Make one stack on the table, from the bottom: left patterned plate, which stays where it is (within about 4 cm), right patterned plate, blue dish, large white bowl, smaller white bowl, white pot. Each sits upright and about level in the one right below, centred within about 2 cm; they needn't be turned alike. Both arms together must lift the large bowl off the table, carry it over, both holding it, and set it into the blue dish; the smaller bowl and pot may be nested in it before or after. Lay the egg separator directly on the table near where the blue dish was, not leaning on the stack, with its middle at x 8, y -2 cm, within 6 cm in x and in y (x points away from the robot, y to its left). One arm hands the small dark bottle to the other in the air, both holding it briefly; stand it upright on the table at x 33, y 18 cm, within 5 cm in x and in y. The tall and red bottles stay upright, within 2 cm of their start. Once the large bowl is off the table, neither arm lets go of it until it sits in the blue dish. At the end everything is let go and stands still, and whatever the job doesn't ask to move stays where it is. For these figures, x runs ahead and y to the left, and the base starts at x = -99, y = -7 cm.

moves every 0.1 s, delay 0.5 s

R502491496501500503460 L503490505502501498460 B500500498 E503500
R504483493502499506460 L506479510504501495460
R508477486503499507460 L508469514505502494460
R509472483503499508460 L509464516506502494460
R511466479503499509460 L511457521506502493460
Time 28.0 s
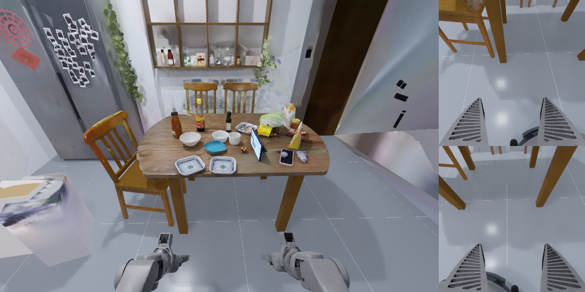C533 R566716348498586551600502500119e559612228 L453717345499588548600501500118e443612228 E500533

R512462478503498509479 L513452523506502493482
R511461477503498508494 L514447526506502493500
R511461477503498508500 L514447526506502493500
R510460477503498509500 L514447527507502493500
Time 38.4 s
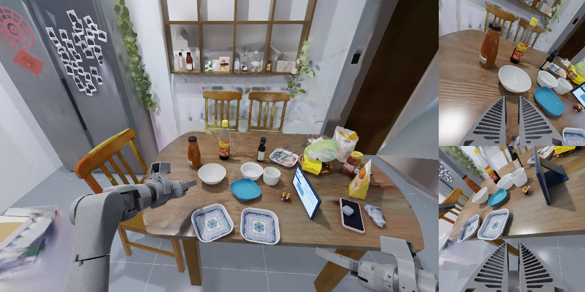C533 R581646321454559566584552512020e581595198 L473634386540556573591463479025e435606247 E500533

B522506503
B522506503
B522505502
B522505502
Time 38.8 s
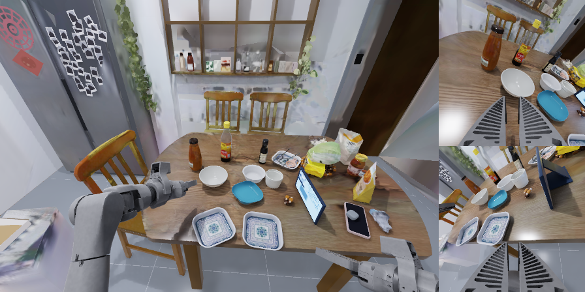C533 R582647324453559566584552513020e583595201 L474635387539556573591463480025e437606249 E500533

B521505502
B521505503
B521505503
B521506503
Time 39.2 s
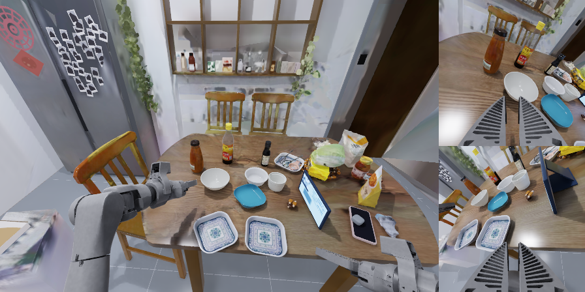C534 R580650325454559566584552513020e581598201 L472638388539556573591463479025e435609250 E500533

B522506503
B522506502
B522505502
B522505503
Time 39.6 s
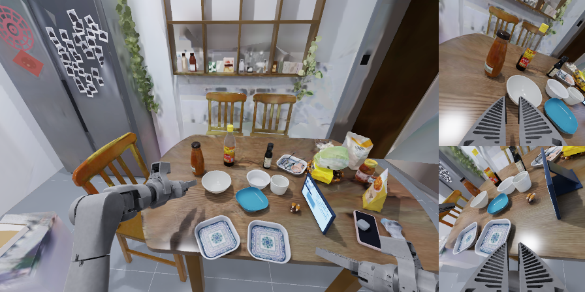C533 R579649324454559566584552513020e579598201 L471637388539556573591463479025e434609249 E500533

B522505503
B522505503
B522506502
B522506502
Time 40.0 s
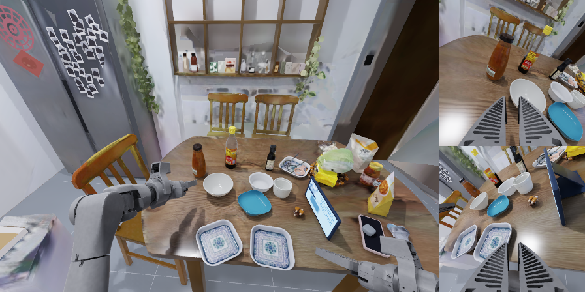C532 R582645324454559566584552512020e582593201 L474633388539556573591463479025e436604249 E500533

B521506502
B521505503
B521505503
B522505503
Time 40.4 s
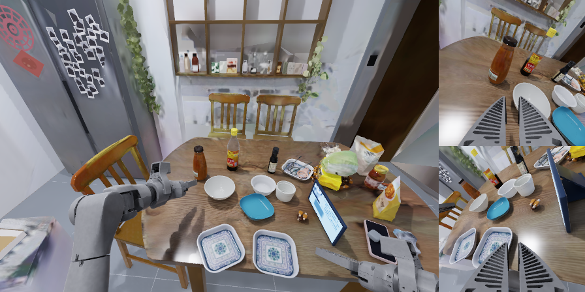C534 R580650321454559566584552512020e579598197 L472638385540556573591463479025e434609246 E500533

B522505503
B522505502
B522505502
B522506502
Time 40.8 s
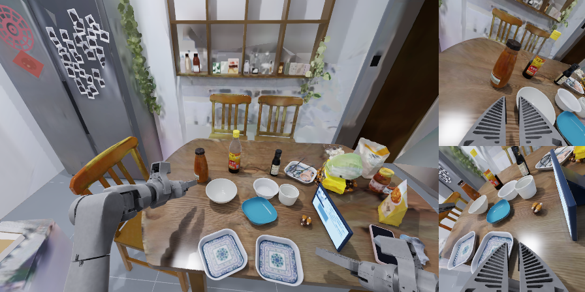C533 R585644324453559566584552513020e586593201 L477632387539556573591463480025e440604248 E500533

B522506502
B517505502
B512503502
B507502501
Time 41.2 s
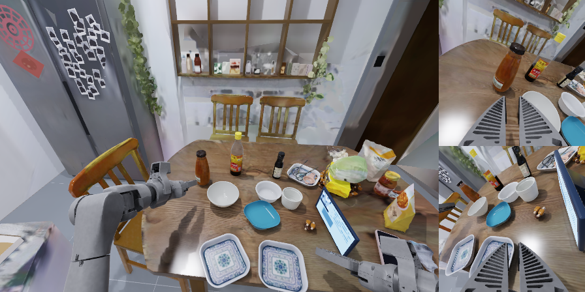C534 R579652322454559566584552512020e579600198 L471640386540556573591463479025e433611247 E500533

hold
hold
hold
hold
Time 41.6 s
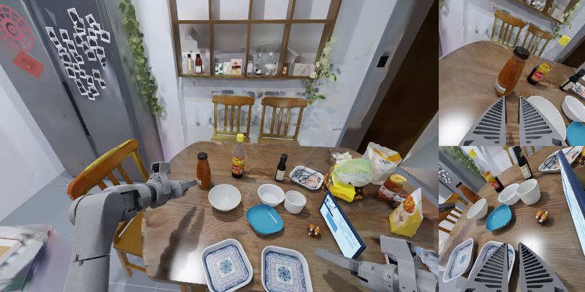C533 R580648322454559566584552512020e579597198 L472636386540556573591463479025e434608247 E500533

R498505499
R495510498
R494513498
R495513498
R495513498500500499500
R495513498e500497495
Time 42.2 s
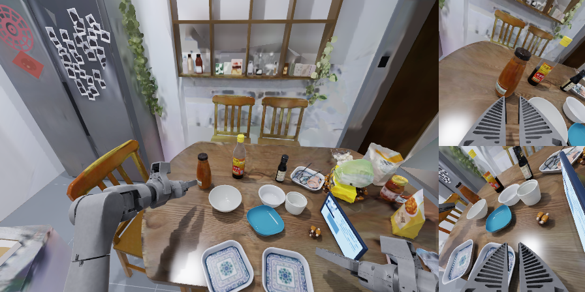C533 R580649321454559566584552512020e579597197 L472637386540556573591463479025e434608247 E500533

R495514498e500497495
R494513498
R493513498
R494513498
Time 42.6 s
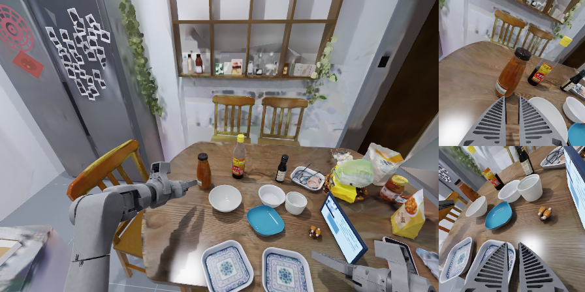C533 R577654320454559566584552513020e578597196 L472637386540556573591463479025e434608247 E500533

R495511499
R496509500
R497507500
R498505499
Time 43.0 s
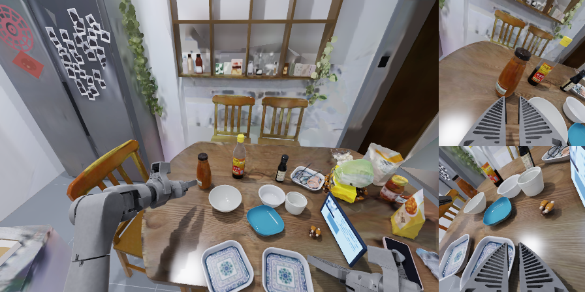C533 R575659320454559566584552513020e576596194 L472637386540556573591463479025e434608247 E500533

R500503499500500500479
R500502500499500500479
hold
hold
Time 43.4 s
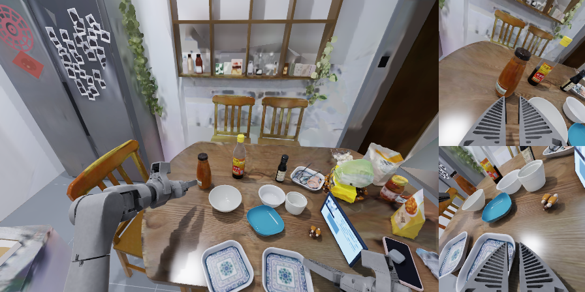C533 R573662319454559566584552513020e575596194 L472637386540556573591463479025e434608247 E500533

hold
R502498501
R505496500
R506489500501499500497
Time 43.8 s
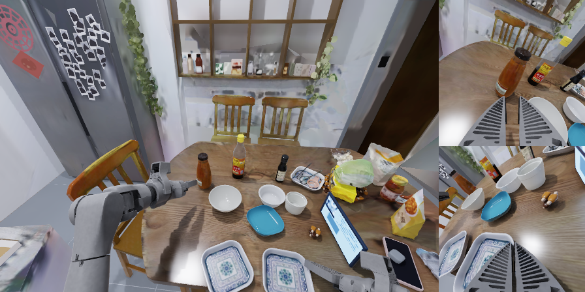C533 R572663319454559566584552512003e575596193 L472637386540556573591463479025e434608247 E500533

R504483500500498500498
R492477501500497500498
R482475503500496500498
R482480505501497500498
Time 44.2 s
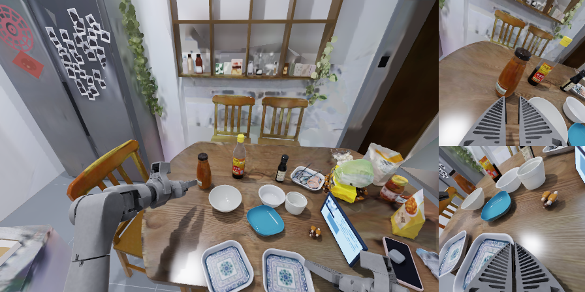C533 R573663319454560566585552512003e575596194 L472637386540556573591463479025e434608247 E500533

R485485505501497500498
R490492502
R494496501
R498498500
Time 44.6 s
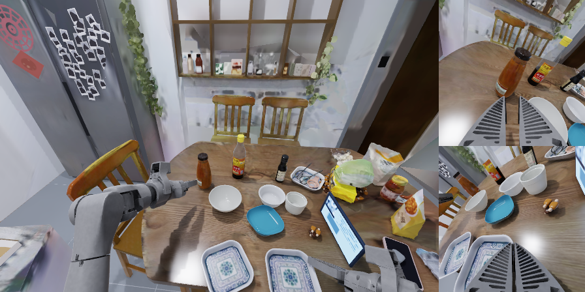C533 R571655319452560564584552515002e577596194 L472637386540556573591463479025e434608247 E500533

R498499500
R498499500
R498499500
R498499501
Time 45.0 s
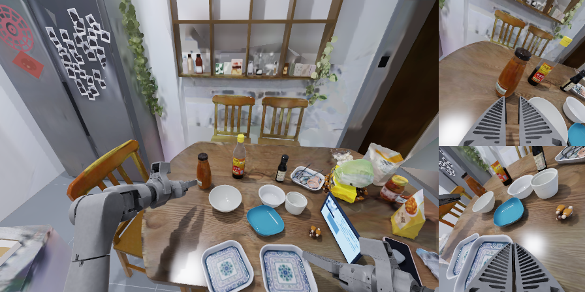C533 R568652320451560563584551517002e578597195 L472637386540556573591463479025e434608247 E500533

R498499500
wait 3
R491498506500499501498e502502505
R470492521502494502498e510506515
R445486536505489503498e521510529
R428484540505485503498e530510540
R423487535504483501498e536508548
R430496524502483498498e539503552
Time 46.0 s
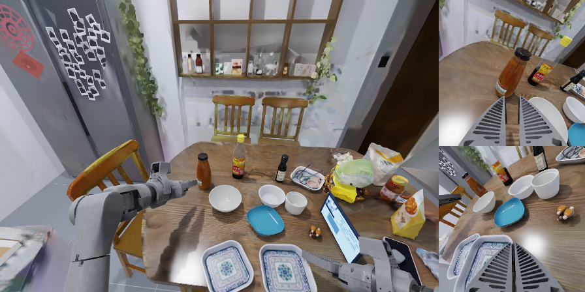C533 R566651321450559563583552518002e579597198 L472637386540556573591463479025e434608247 E500533

R447507512499485494498e539497550
R468516504497489492498e536492545
R486518501497492491498e529490535
R498513502499496493498e518492522
